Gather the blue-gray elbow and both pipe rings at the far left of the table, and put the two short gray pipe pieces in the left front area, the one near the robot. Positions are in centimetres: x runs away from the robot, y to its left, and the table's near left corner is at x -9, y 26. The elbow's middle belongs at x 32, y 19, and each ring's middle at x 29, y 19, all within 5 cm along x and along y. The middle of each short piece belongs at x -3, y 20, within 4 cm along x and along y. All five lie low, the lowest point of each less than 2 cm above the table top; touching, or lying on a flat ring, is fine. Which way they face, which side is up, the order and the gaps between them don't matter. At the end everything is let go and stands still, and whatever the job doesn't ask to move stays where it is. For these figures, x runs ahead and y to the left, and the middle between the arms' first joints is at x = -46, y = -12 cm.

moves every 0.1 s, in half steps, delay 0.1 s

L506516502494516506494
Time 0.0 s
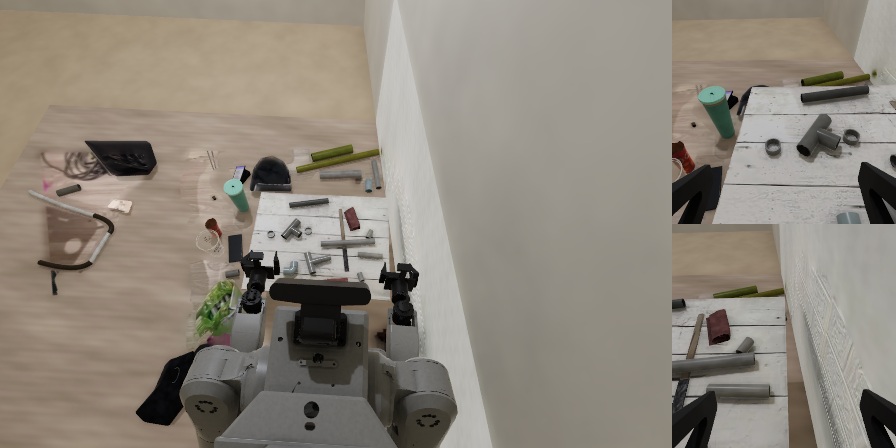C563 R559809366507536593600502492089e543798208 L435805377505532595600503494089e430798217

L506524500491522509494
L504532502489530513500
L496524504491522511500
L504528504489528513500
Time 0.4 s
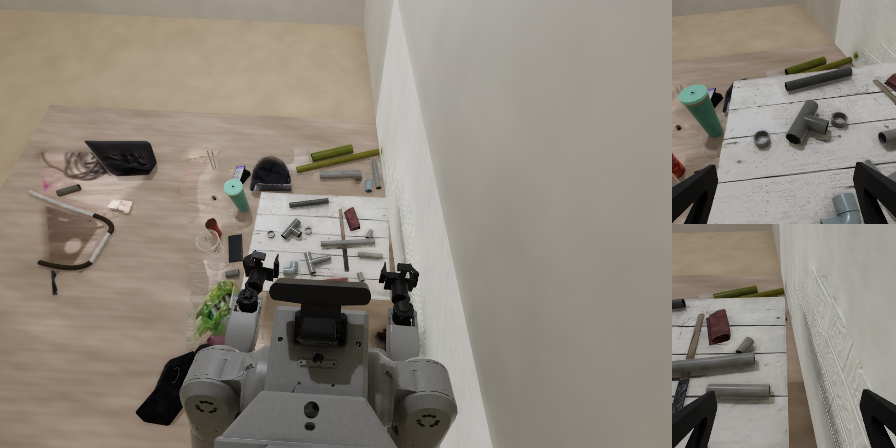C563 R559809366507536593600502492089e543798208 L438810377519539590597507476083e420798219

L502524502491524511500
L508528503489530513500
L502526502491524511500
L506530504489532513500
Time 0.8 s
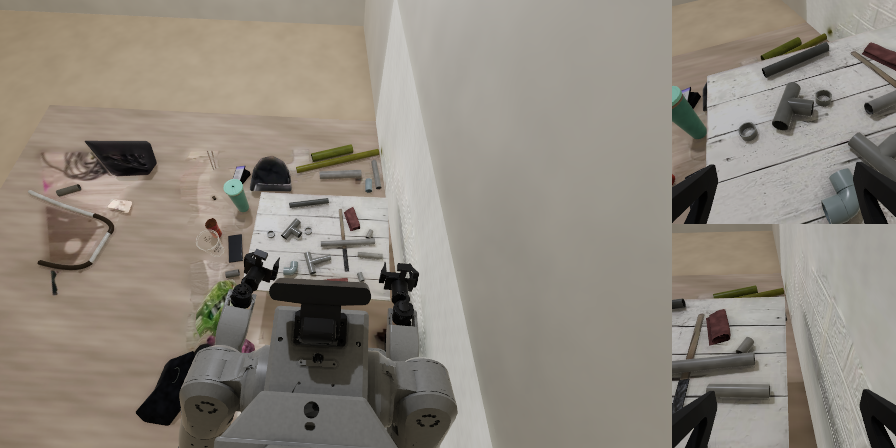C563 R559809366507536593600502492089e543798208 L440814377532546583590512459083e407796224

L502526502491526511500
L502530504489530513500
L500526504491524511500
L504532504489530515500
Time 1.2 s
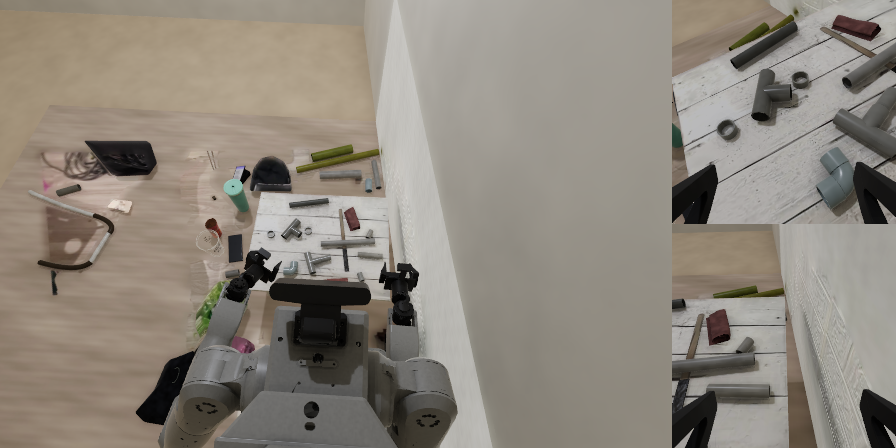C563 R559809366507536593600502492089e543798208 L441820377543554572580514441083e394793232

L500524504491524513500
L502530504489532515500
L494522504491524511500
L498532506489534515500
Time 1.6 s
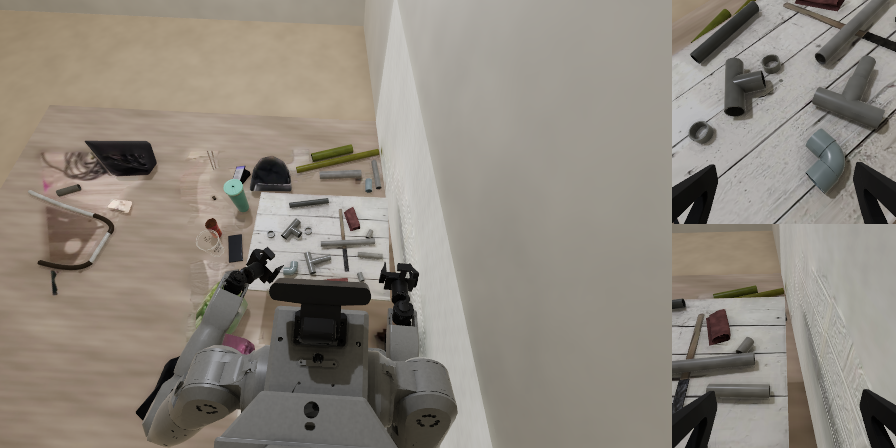C563 R559809366507536593600502492089e543798208 L444825376552563558566514426083e382790242

L501540508485544519500
L507544508483548521500
L487522519491530517500
L485516523493528514500
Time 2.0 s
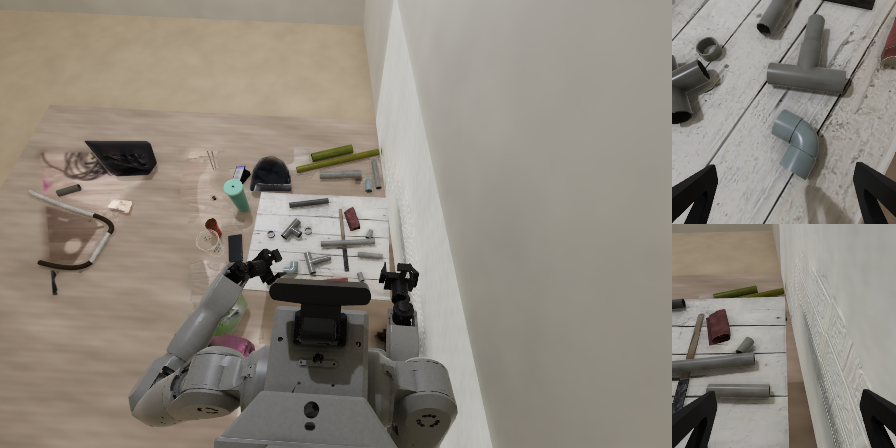C563 R559809366507536593600502492089e543798208 L446833376558573536541511410083e372785256

L493516513493524513500
L504530500489530513500
L497518510493524511500
L497522510491526513500
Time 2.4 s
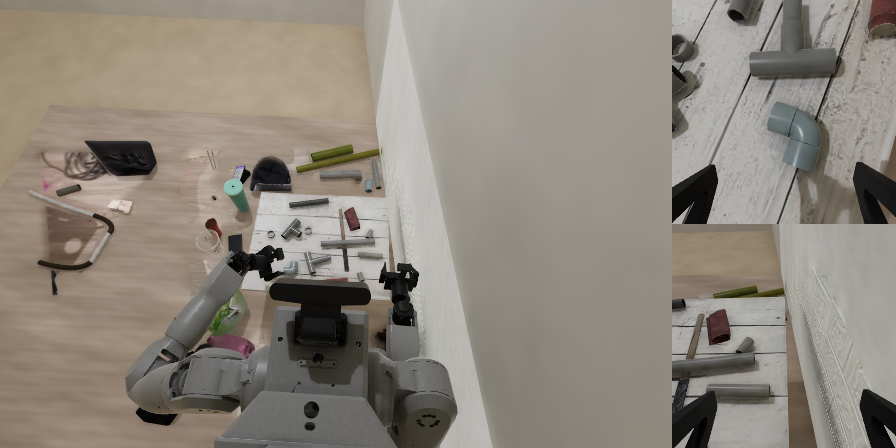C563 R559809366507536593600502492089e543798208 L448839375558579519522507403083e369782267

L493516514493522511500
L499518514493528513500
L499514510493522511500
L503518510491526511500
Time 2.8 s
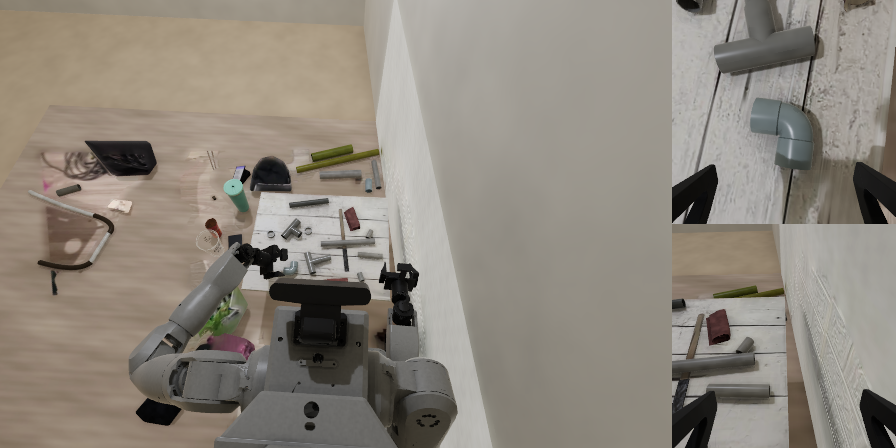C563 R559809366507536593600502492089e543798208 L449843376554584504504502400083e370781278

L499512512495520508500
L497506514498510506500
L499494510
hold
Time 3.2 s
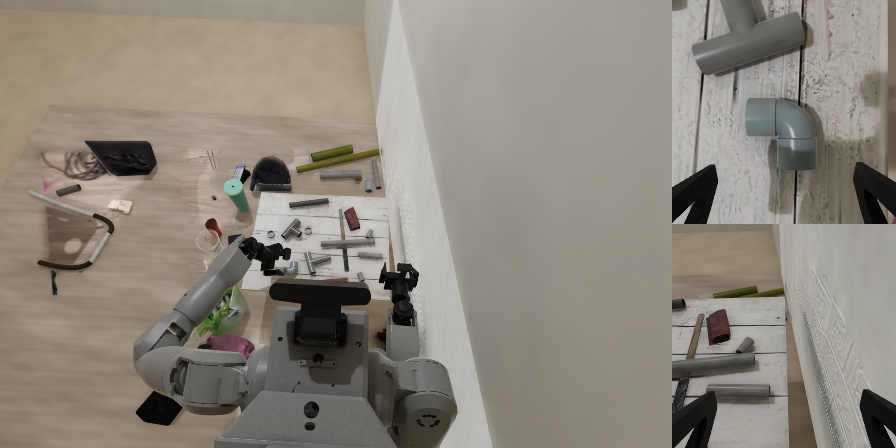C563 R559809366507536593600502492089e543798208 L449844378551586498495500400083e371780284

L496504498
L496504498
L496504498
hold
L510520499
L520540499
L530550496
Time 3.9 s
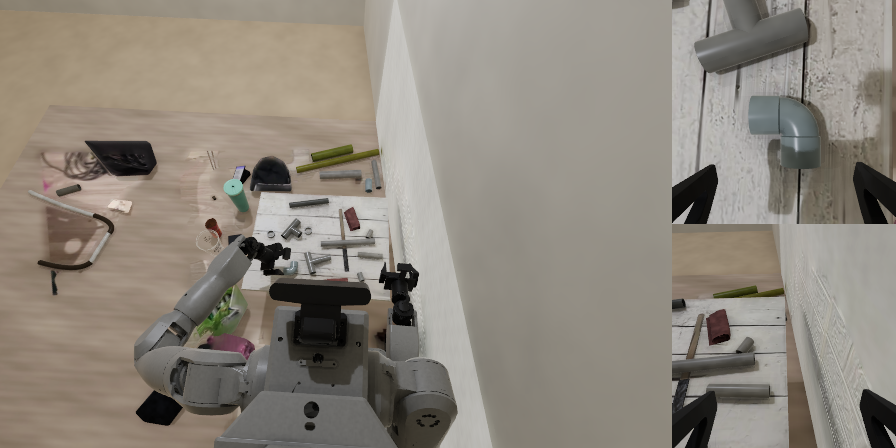C563 R559809366507536593600502492089e543798208 L449848377550587497495500400083e372782284

L536550498
L526536502
L518526505
L512514505
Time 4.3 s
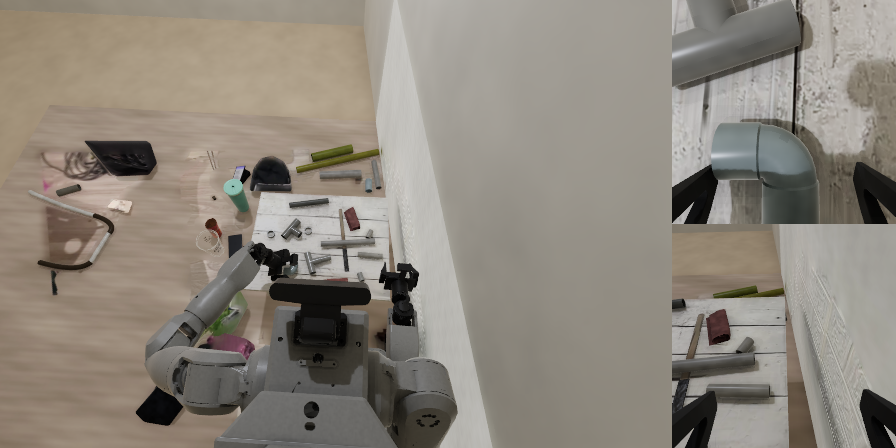C563 R559809366507536593600502492089e543798208 L455857375550586496494498400083e377785284

L509508507
L502504506502498500460
L500500506502498500460
L500500502500500500460
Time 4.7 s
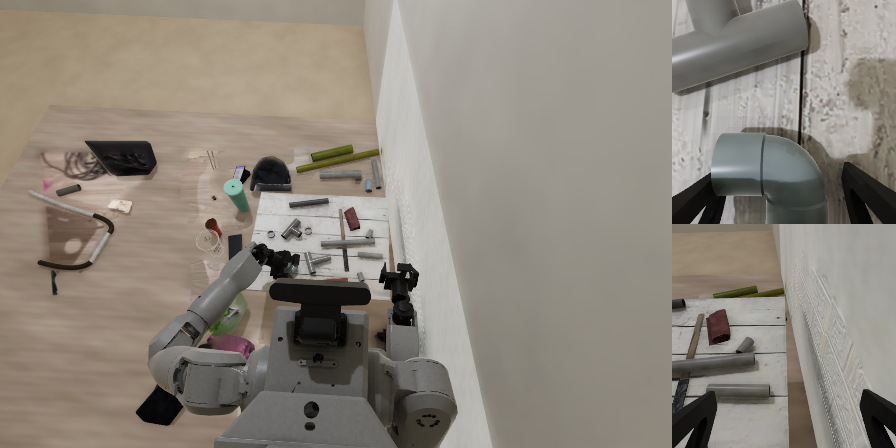C563 R559809366507536593600502492089e543798208 L456858376550586497495499400058e379786284

L498500502500500500460
L500500500500500500460
L500500500500500500460
hold
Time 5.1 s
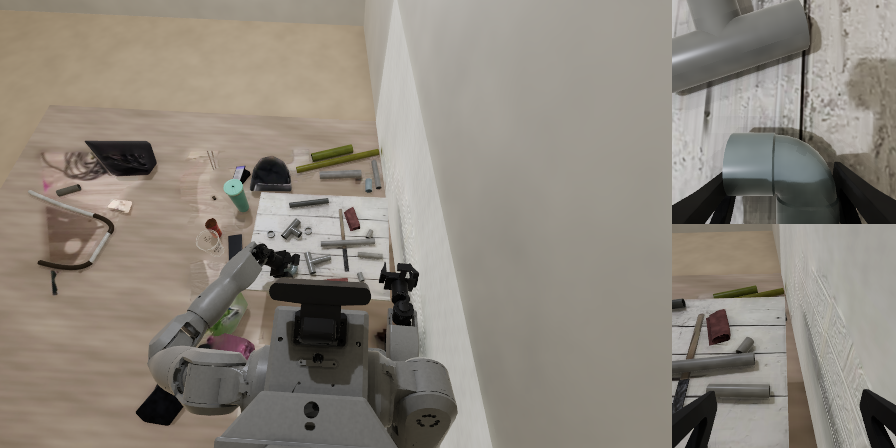C563 R559809366507536593600502492089e543798208 L456858376550586497495499400058e378786284

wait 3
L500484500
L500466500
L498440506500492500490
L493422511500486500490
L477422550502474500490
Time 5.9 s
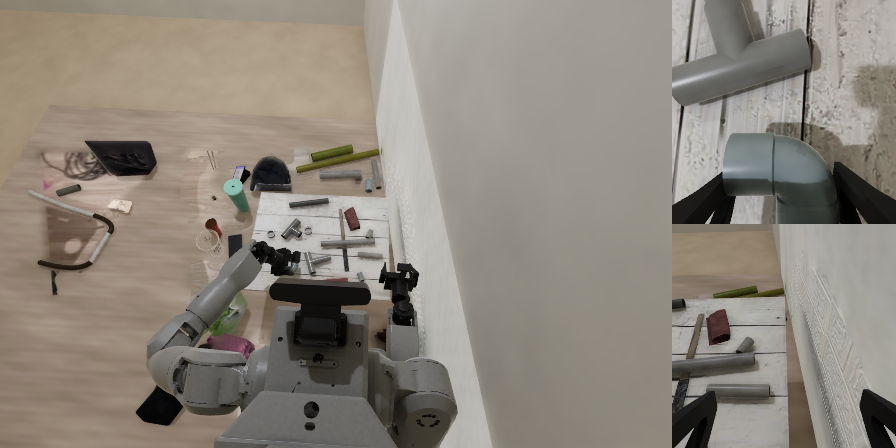C563 R559809366507536593600502492089e543798208 L457847379551586500500500400058e378785285

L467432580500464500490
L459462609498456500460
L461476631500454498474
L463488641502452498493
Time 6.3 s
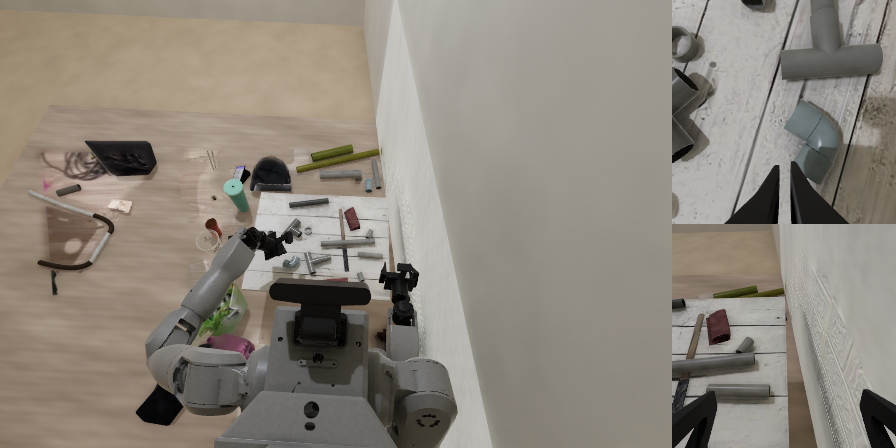C563 R559809366507536593600502492089e543798208 L448839397548587513529499404000e378785289

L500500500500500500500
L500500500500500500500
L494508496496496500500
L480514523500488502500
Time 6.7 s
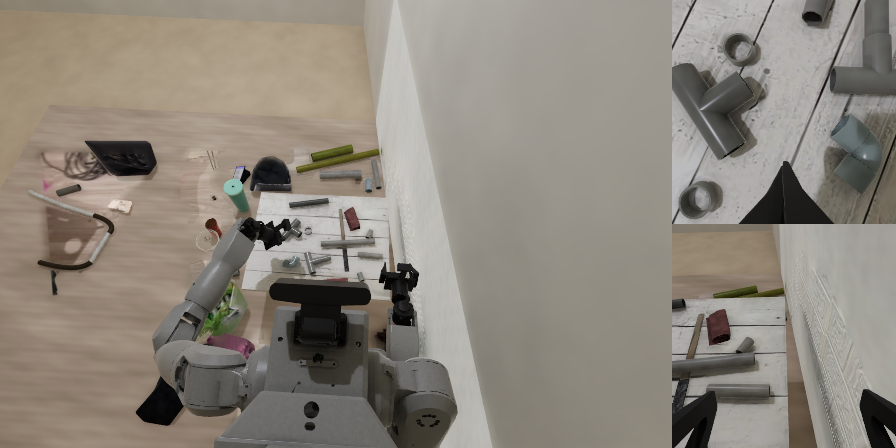C563 R559809366507536593600502492089e543798208 L445840404546587518537499407000e382786293

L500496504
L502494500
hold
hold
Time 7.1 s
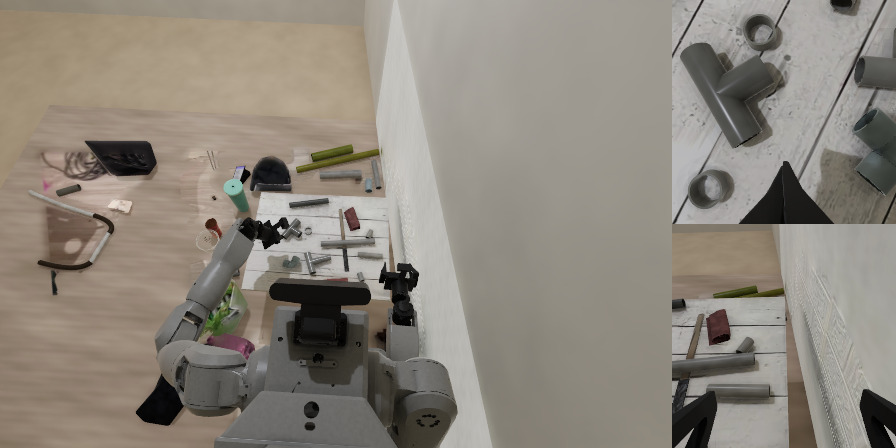C563 R559809366507536593600502492089e543798208 L445839405546587519537500407000e382786293

L499498480500520496540
L497500460500542494540
L487504453500552494540
L483504455502552494540
L487506457502552494540
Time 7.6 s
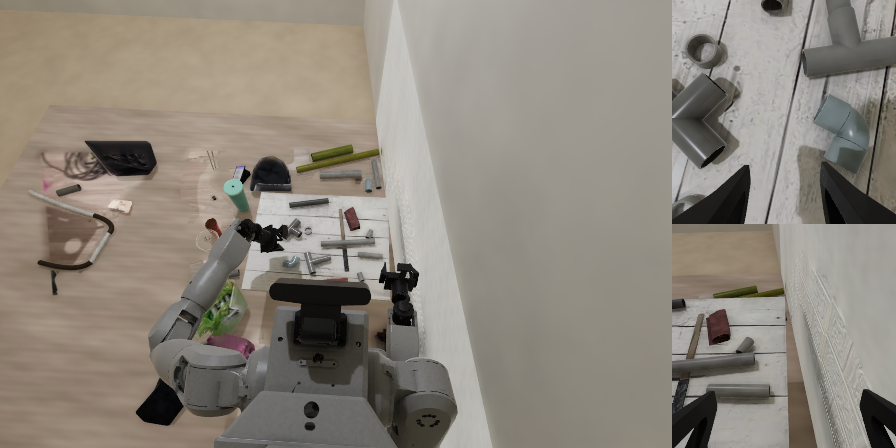C563 R559809366507536593600502492089e543798208 L446839395555583501503499400057e378783294

L495510454500552494526
L506520468500550494509
L513526481499548492500
L512516497502526496500
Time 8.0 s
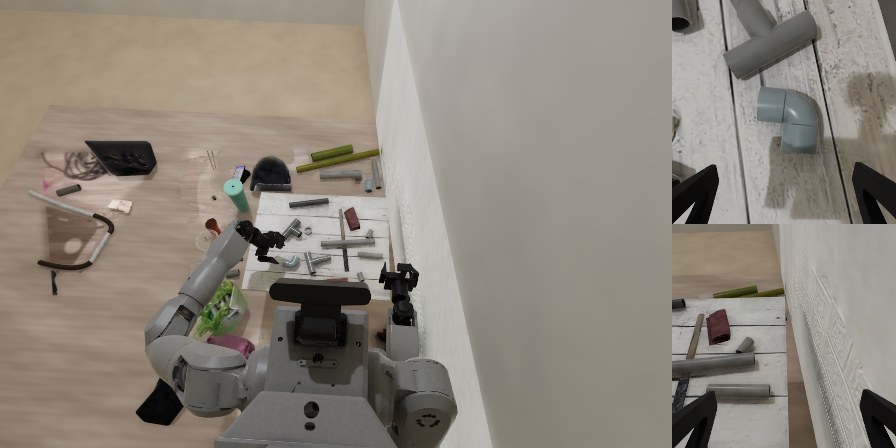C563 R559809366507536593600502492089e543798208 L446843387555581479466499406082e377780297

L508502505502506498500
L502498502
hold
hold
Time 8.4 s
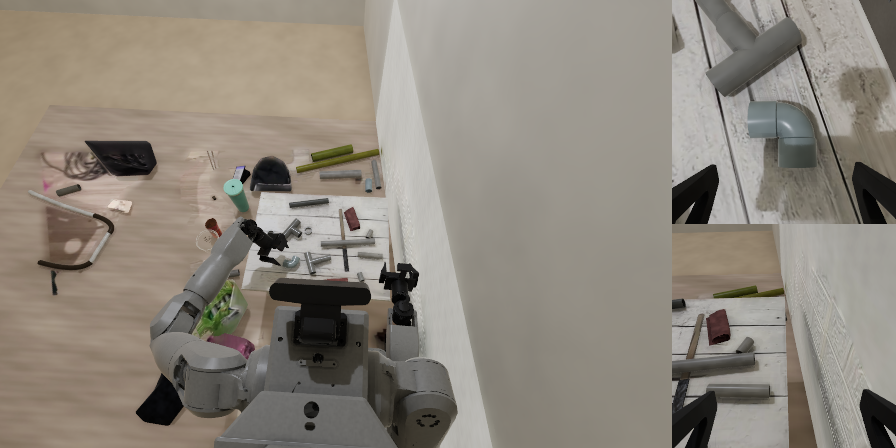C563 R559809366507536593600502492089e543798208 L448843387556580477462500407082e379781299

hold
L510522495
L522542493
L531554488
L547556481
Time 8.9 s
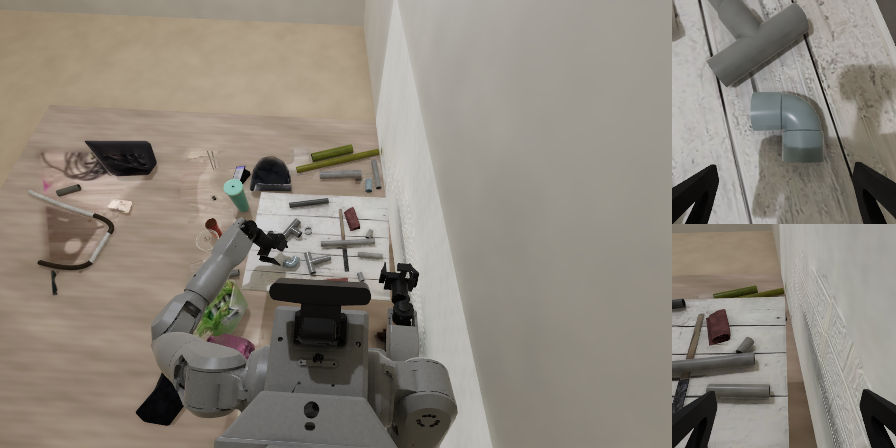C563 R559809366507536593600502492089e543798208 L449849388555581479464500407082e381782299

L539546481
L529536486
L515524491
L510512497
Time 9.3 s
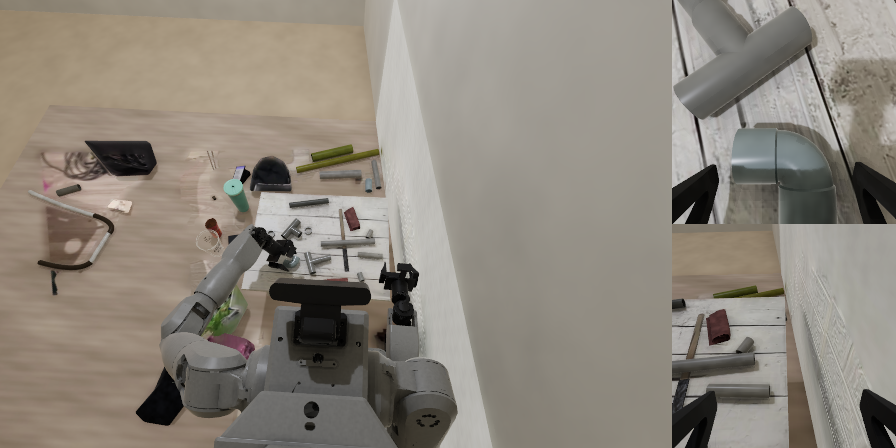C563 R559809366507536593600502492089e543798208 L456856384555580478463500407082e385785299

L506506498500500500460
L504504498500500500460
L502502498500500500460
L502504498500500500460
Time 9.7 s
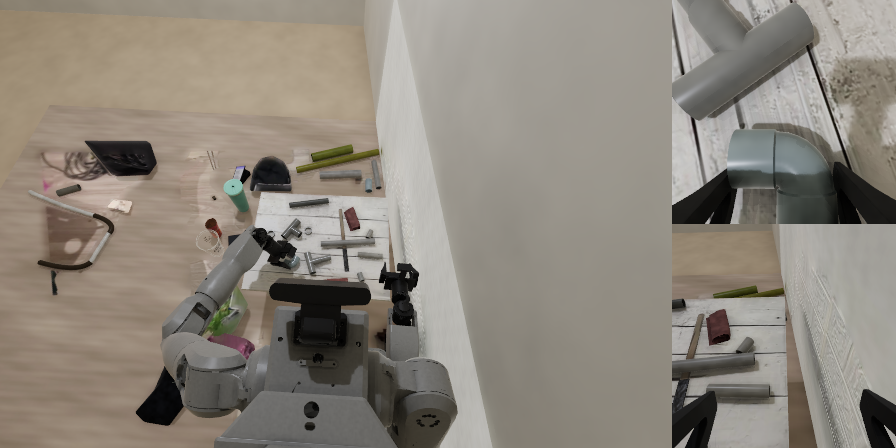C563 R559809366507536593600502492089e543798208 L456856385555580478463500407058e386786299

L502504498500500500460
L502502498500500500460
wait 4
L500486500
L500470500
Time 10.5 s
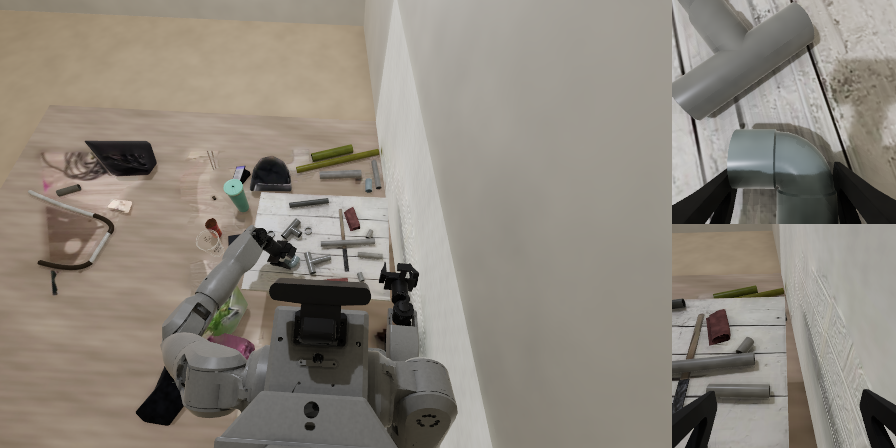C563 R559809366507536593600502492089e543798208 L456856385555580478463500407058e385786298

L498446502500494500490
L493424511500488500490
L477420542500472500490
L467426570500458500490
